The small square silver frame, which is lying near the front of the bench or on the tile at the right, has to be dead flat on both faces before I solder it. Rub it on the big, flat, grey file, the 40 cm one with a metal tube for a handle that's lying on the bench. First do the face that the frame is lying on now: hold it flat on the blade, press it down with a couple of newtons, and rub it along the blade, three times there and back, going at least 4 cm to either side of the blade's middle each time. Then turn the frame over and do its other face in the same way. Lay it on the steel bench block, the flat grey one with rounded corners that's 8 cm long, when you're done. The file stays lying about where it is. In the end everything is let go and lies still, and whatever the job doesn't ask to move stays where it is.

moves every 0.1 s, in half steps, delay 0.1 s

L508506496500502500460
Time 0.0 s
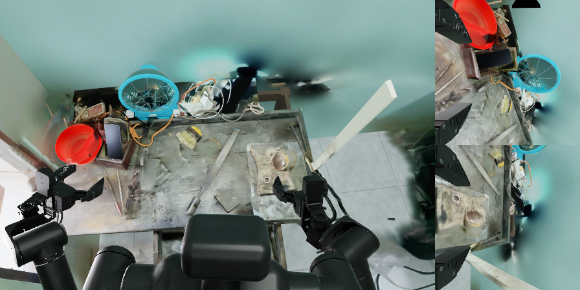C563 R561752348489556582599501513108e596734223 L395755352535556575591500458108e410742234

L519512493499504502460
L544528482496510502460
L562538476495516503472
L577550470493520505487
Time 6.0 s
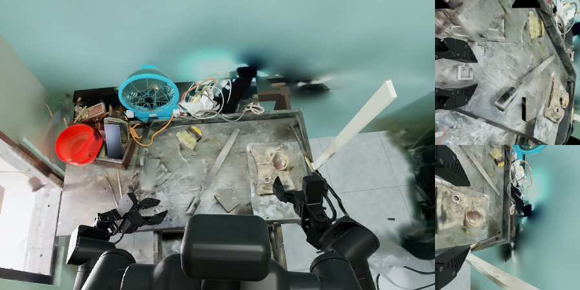C563 R561752348489556582599501513108e596734223 L448794330556571544562500421042e411735219

R487504510500500500460 L500500500500500500460
R472512521500498500460 L500500500500500500469
R460516532500498500460 L500500500500500500475
R444520542497492500460 L500500500500500500475
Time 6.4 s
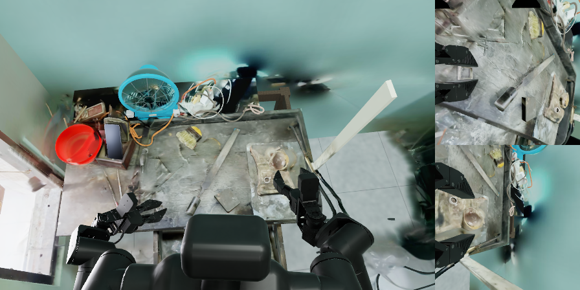C563 R558753351489556582599500513066e595736228 L448794330556571544562500421026e411735219

R433520549496488499460e497526588 L500500500500500500475
R428520558496486499460e495522600 L500488500
R423524561494482498466 L500478500
R423526564494480498479 L511460509
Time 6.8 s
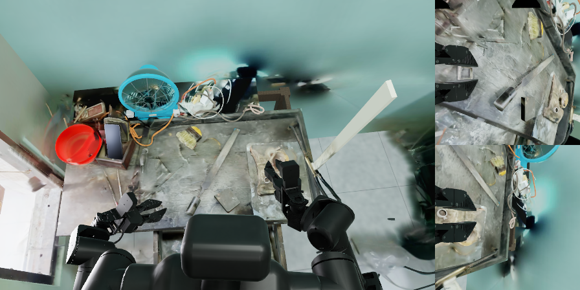C563 R545759361483560578598500521014e593741244 L448792330556570544562500421026e411736219

R424524567496480499493 L523450516499502502490
R435528571495480496500 L552458538
R444532576494480495500 L573478553
R459536583494482495500 L586490559500504500490
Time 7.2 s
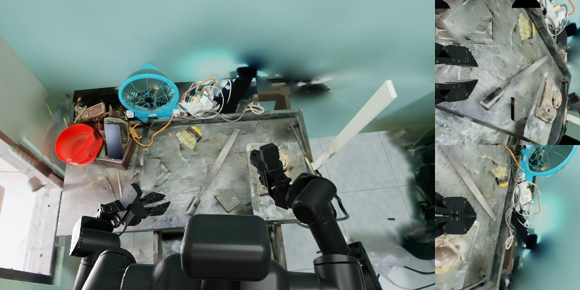C563 R530765374473564572594500535000e590742264 L454785335555572543562500421026e410738225

R469538587495482496500 L586494562
R475538589495482496500 L586496562498504499490
R477540587494482495500 L585500561497504500490
R477538587494484495500 L584500562
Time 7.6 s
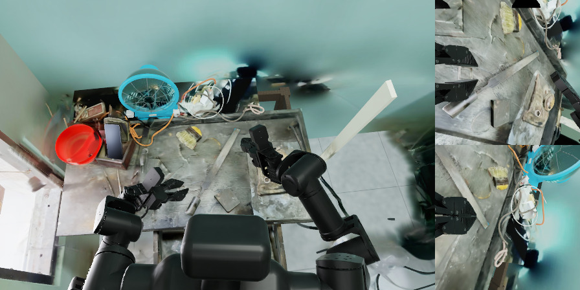C563 R523774391464567565588500548000e589737282 L470784348555572541560499420026e412745243

R478538589495486496500 L586500559500504500490
R475540580497490497500 L585502558497504500490
R479546571497494497500 L583500559
R483550546 L570510553
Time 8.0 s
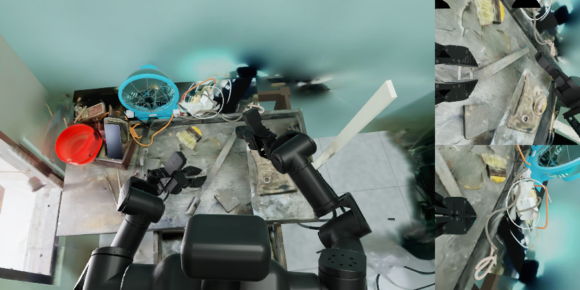C563 R518783407460570559583500556000e585730296 L487784360556573539559498419026e420749260

R492552525 L561522543
R496542507 L533532523
R497528500 L515530507
R497514500 L503524500e490498502
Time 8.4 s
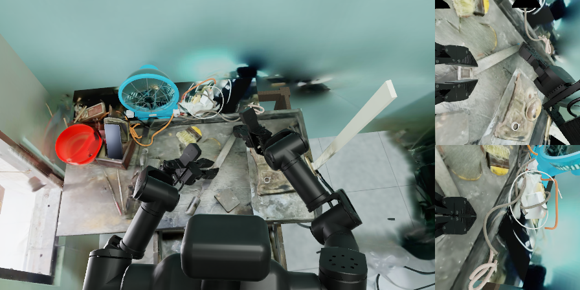C563 R517791412460571558583500556000e580729300 L496788368556573539559499419026e427750269

R496510499 L504516495e487496503
R498510499 L498510499
R498510499 L501510498
R497506497 L501508498
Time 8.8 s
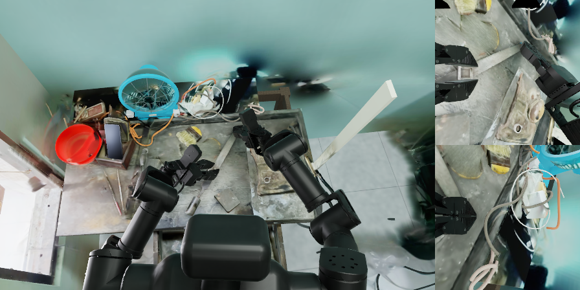C563 R517793413460570559583500556000e579729300 L496790368556573539559498419026e426750269

R497504497 L503506497
R497504497 L503504497
R497504497 L503504497
R497504497 L501504498
R500504497 L500504497
R500504497 L500504497
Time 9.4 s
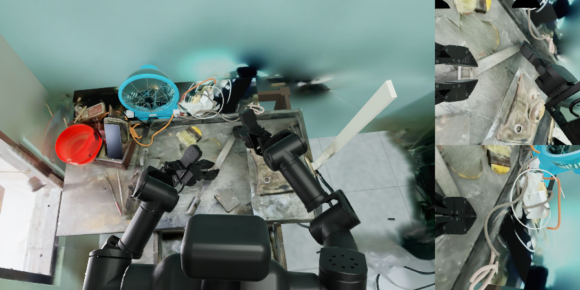C563 R517793413460570559583500556000e579729300 L496791368556573539559498419026e426750269

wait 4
L505502507
R500504500 L510502516
L512502523
L511502525
L508502525e498492530
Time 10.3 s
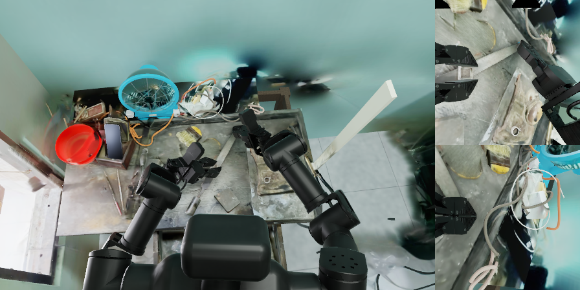C563 R516793413460570559583500556000e579729300 L499791371556573539558498419026e427749273

L508502525e498492530
L505502525
L508502528
L509502526
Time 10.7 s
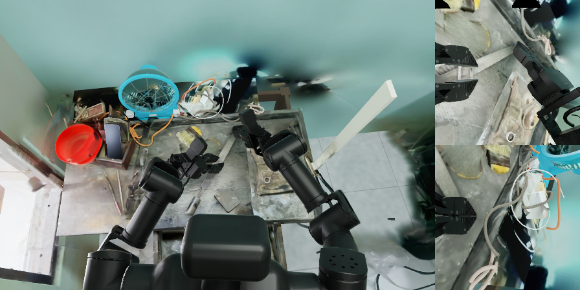C563 R516793413460570559583500556000e579729300 L501791375557573539558498419026e428748277

L507502526
L507502526e500490528
Re508492506 L507502526e498488530
Re508492506 L507502526
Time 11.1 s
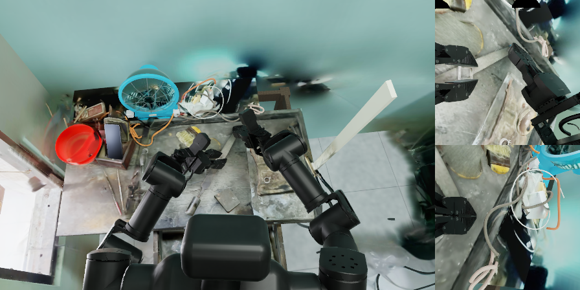C563 R516793413459570559583501556000e579729300 L504791379557573539558497419026e430747282

R506504499 L507502526
R506504499 L508502525
R506504499 L508502525
R506504499 L508502525e500486528
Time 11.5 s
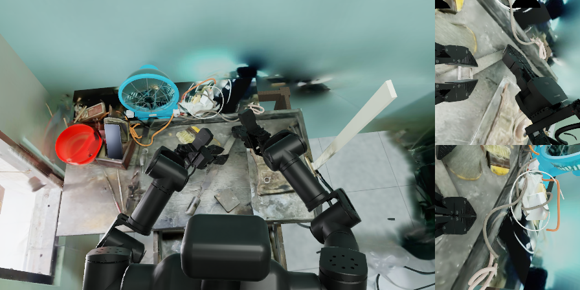C563 R516793413459570558582501557000e579729301 L506791384557573539558498419026e432745286

R506502499 L507502526e497484531
R506502499 L504502527
R506504499 L507502526
R506504499 L509502526
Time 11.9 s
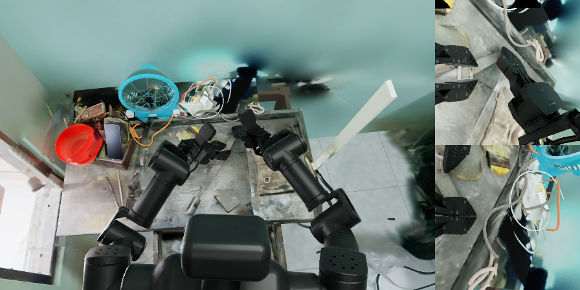C563 R516793413459570558582501557000e579729301 L508792389557573539558498419026e433743291

R506502499 L508502525
R506502499 L508502525e501482530
R506502499 L507500526e498480530
R506502499 L494502508
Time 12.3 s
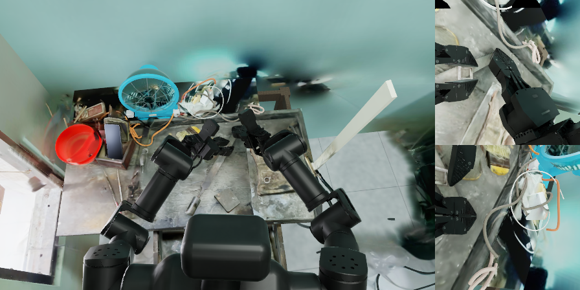C563 R516793413459570559582501557000e579729301 L511792393557573539558497419026e434741295

R506502499 L486502491
R506502499 L485502480
R506502499 L482502477
R506502499 L482502477
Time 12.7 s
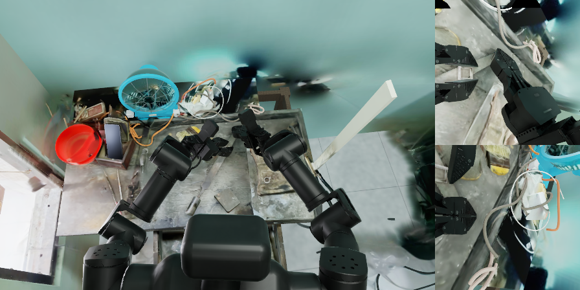C563 R516793413459570558582501557000e579728301 L510792391557573539558498419026e432741295

R506502499e509492505 L482502477e472502487
R506502499e510490506 L482502477e471500488
R504502501 L482502477
R504502501 L485502474
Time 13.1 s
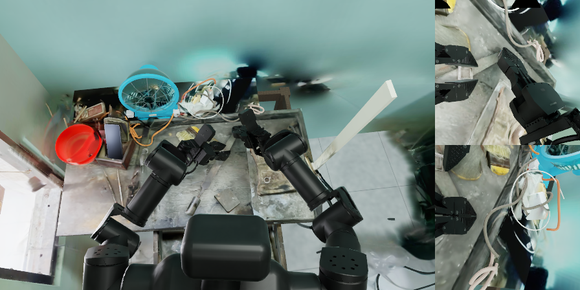C563 R516793413459570558582501557000e580728301 L507792386556573539558498419026e427742291

R504502501 L485502474
R504502501 L484502476
R504502501 L482502477
R504502501 L482502477
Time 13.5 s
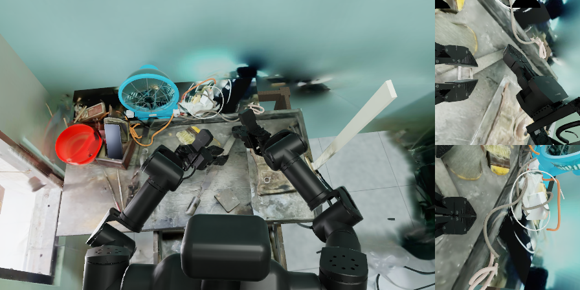C563 R516793413459570558582501557000e580727301 L505791382557573539558498419026e424743288

R504502501 L481502476
R504502501 L481502476
R504502501 L482502477
R504502501 L482502477
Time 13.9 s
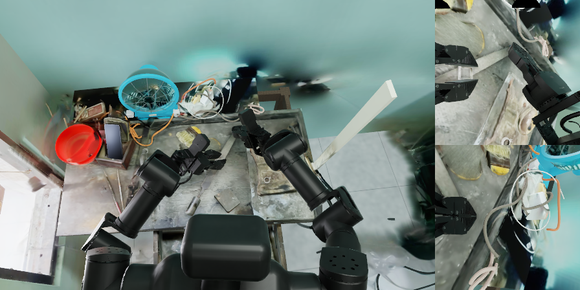C563 R516793413459570558582501557000e580727301 L503791378557573539558498419026e421744284

R504502501 L484502476
R504502501 L484502476
R503502500 L484502476
R503502500 L481502476
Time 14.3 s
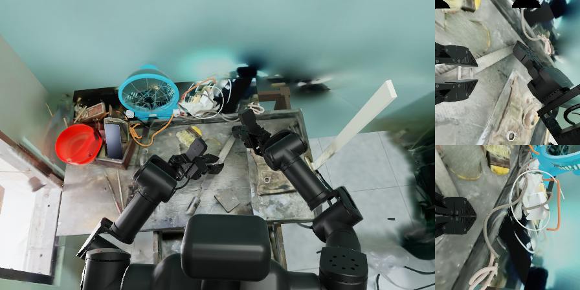C563 R516793413459570558582501557000e580727301 L500791373557573539558498419026e419745280

R504502501 L481502476
R504502501 L482502477
R503502500 L482502477
R503502500 L491502495
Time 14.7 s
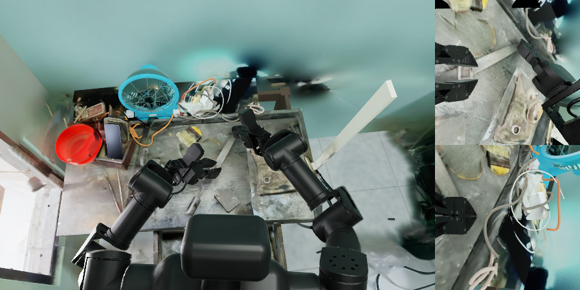C563 R516793413459570558582501557000e580727301 L498791369557573539558498419026e416745276

R504502501 L501500511
R504502501 L506502524
R503502500 L509502526
R503502500 L509502526
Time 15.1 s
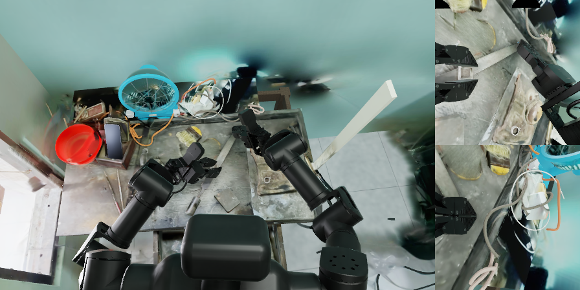C563 R516793413459570558582501557000e580727301 L499791370557573539558498419026e417745277

R504502501 L508502525
R504502501 L508502525
R503502500 L507502526
R503502500 L507502526
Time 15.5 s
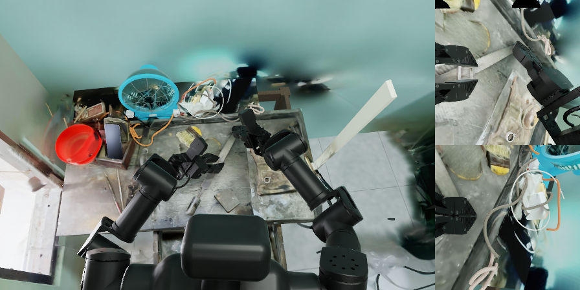C563 R516793413459570558582501557000e580727301 L501791375557573539558498419026e420744281

R504502501 L507502526
R504502501 L509502526
R503502500 L509502526
R503502500 L508502525
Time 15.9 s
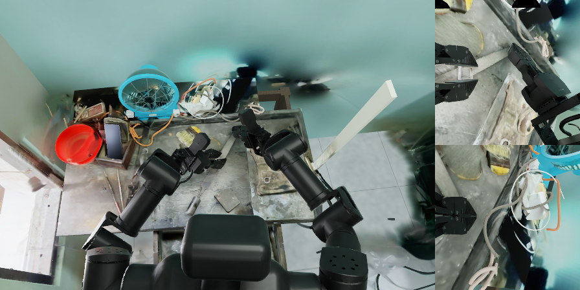C563 R516793413459570558582501557000e580727301 L504791380557573539558498419026e423744286

R503502500 L508502525
R503502500e509492505 L508502525
R504502501e509492505 L508502525
R504504501 L508502525
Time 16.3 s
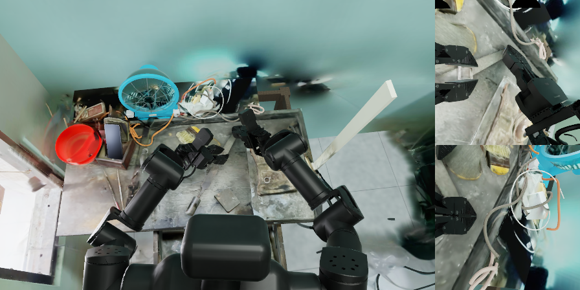C563 R516793413459570558583501556000e581727302 L506791384557573539559498419026e426743289

R503502500 L508502525
R503502500 L508502525
R503502500 L508502525
R503502500 L508500525
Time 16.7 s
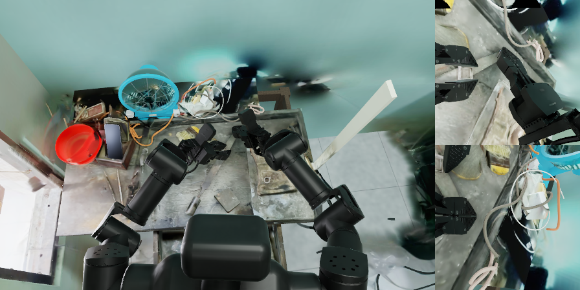C563 R516793413459570558582501557000e581727302 L508792389557573539559498419026e429741293

R503502500 L508500525
R503502500 L509502526
R503502500 L509504526e507482526
R503502500 L506504515e499486520
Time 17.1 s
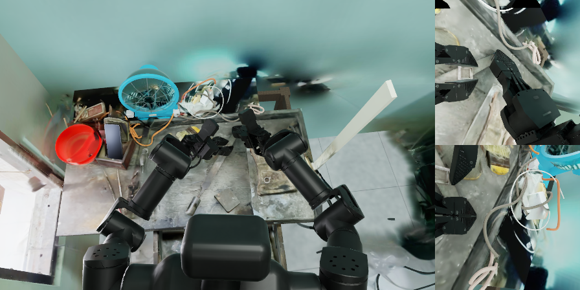C563 R516793413459570558582501557000e581727302 L511792393557573539559498419026e432739297

R503502500 L495502506
R503502500 L492502504
R503502500 L493502502
R503502500 L493502502
R503502500 L493502502
R503502500 L493502502
R503502500 L496502502
R503502500 L496502502
R503502500 L496502502
R503502500 L496502502
R503502500 L496502502
R503502500
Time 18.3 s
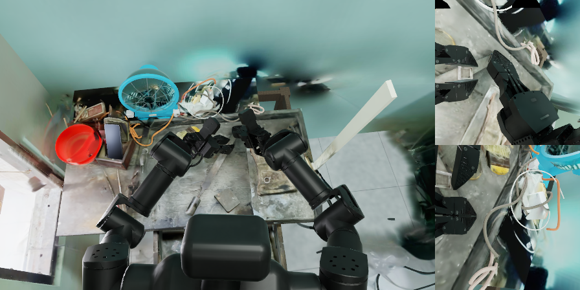C563 R516793413459570558582501557000e581727302 L511792395556573539558498419026e431738299

R503502500
R503502500
R503502500 L494502492
R503502500 L490504481
R503502500 L488502474
R503502500 L490502471
R503502500 L492504470
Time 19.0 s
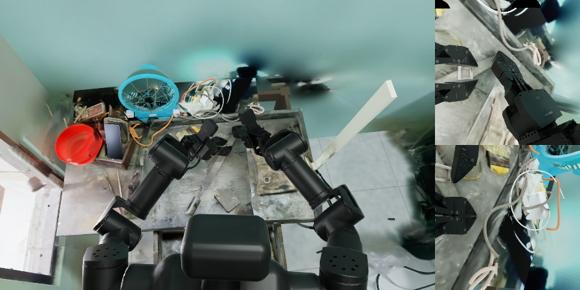C563 R516793413459570558582501557000e581727302 L509792392556573540559499419026e429739297

R503502500 L492502470
R503502500 L492502470
R503502500 L490502471e477502484
R503502500 L490502471e477502484
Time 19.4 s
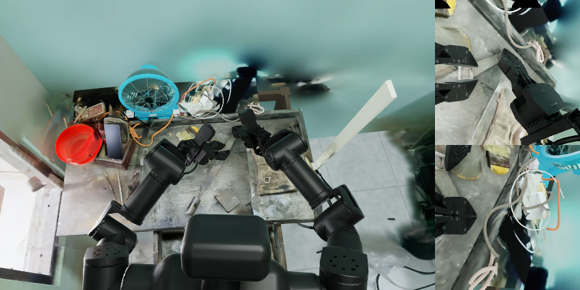C563 R516793413459570558582501557000e581727302 L506792388556573540559499419026e425741293

R503502500 L492502470
R503502500 L496502468
R503502500 L494504469
R503502500 L492502470
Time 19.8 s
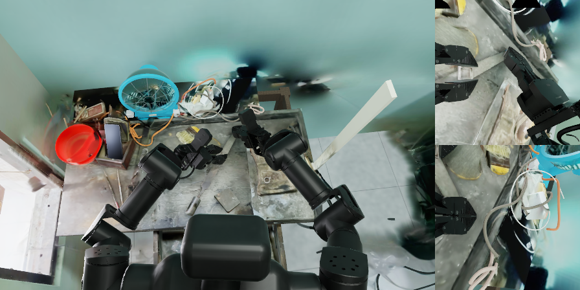C563 R516793413459570558582501557000e581727302 L504791383556573540559499419026e421741290

R503502500 L492502470
R503502500 L493502468
R503502500 L493502468
R503502500 L493502468
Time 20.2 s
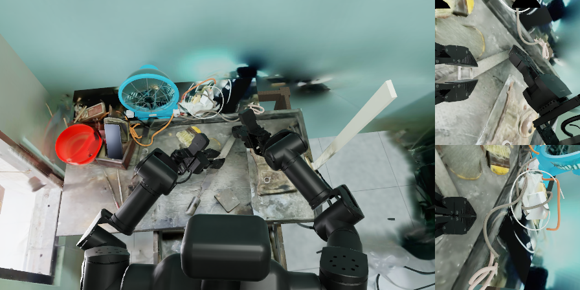C563 R516793413459570558582501557000e581727302 L502791379556573540559499419026e418742286

R503502500 L492504470
R503502500 L492504470
R503502500 L492502470
R503502500 L491502467
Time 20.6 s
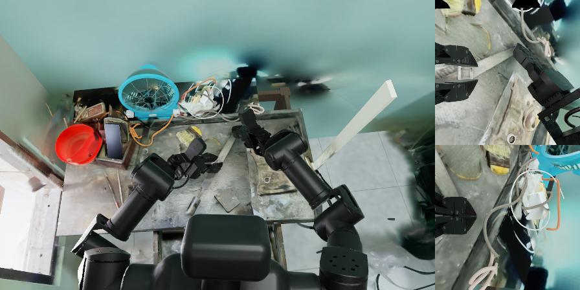C563 R516793413459570558582501557000e581727302 L499791374556573540559499419026e415743282

R503502500 L491502467
R503502500 L492502470
R503502500 L492502470
R503502500 L500502487
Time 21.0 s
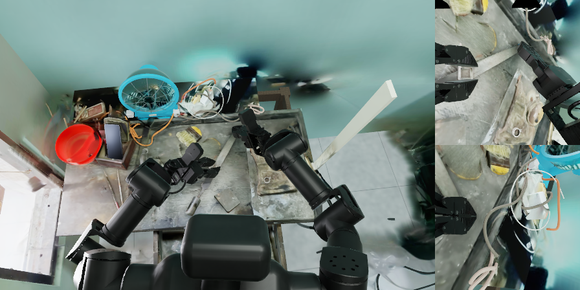C563 R516793413459570558582501557000e581727302 L497791369556573540559499419026e413743278

R503502500 L510502506
R503502500 L516502516
R503502500 L516502518
R503502500 L516502518
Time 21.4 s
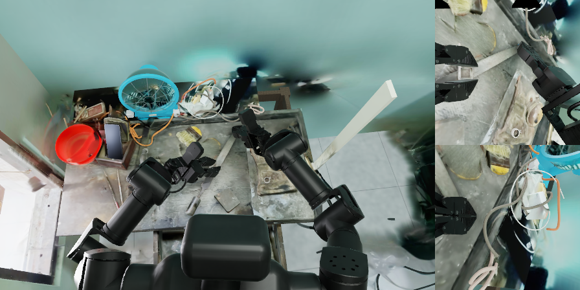C563 R516793413459570558582501557000e581727302 L498791371556573539559499419026e414743279

R503502500 L517502520
R503502500 L517502520
R503502500 L517502520
R503502500 L517502520
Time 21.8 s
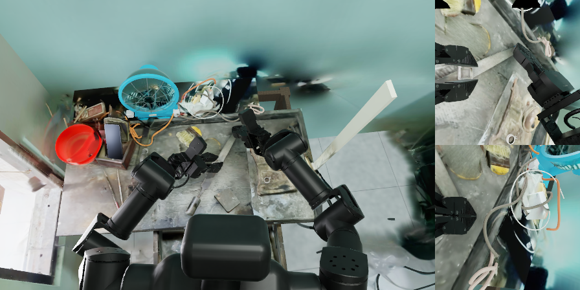C563 R516793413459570558582501557000e581727302 L500791376556573539559499419026e417742283

R503502500 L517502520
R503502500 L517502520
R503502500 L516502518
R503502500 L516502518
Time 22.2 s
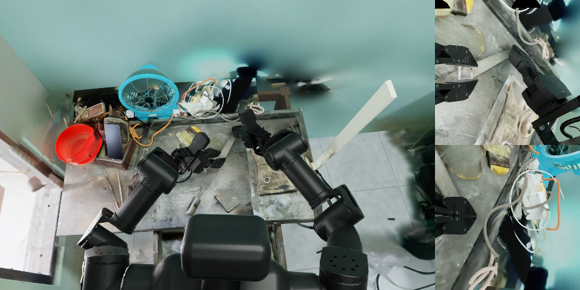C563 R516793413459570558582501557000e581727302 L503791380556573539559499419026e420742287

R503502500 L517502520
R503502500 L517502520
R503502500 L517502520
R503502500 L517502520
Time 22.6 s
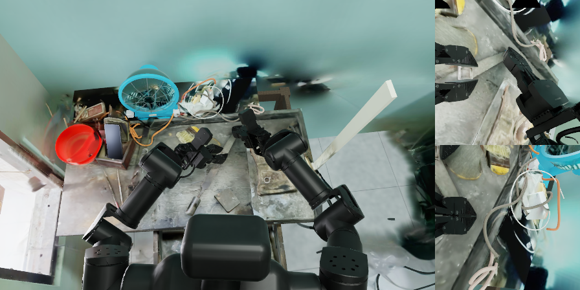C563 R516793413459570558582501557000e581727302 L505791385556573539559499419026e423741291

R503502500 L517502520
R503502500 L519502518
R503502500 L519502518
R503502500 L519502518
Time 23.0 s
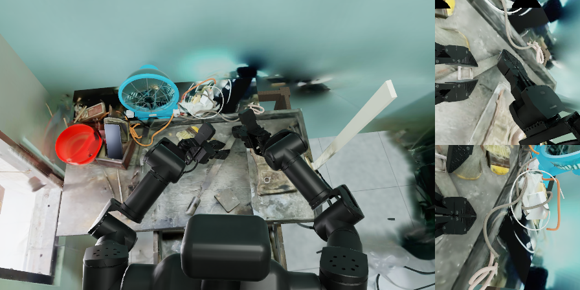C563 R516793413459570558582501557000e581727302 L507792390556573539559499419026e426739295

R503502500 L517502520
R503502500 L516502518
R503502500 L516502518
R503502500 L507502501
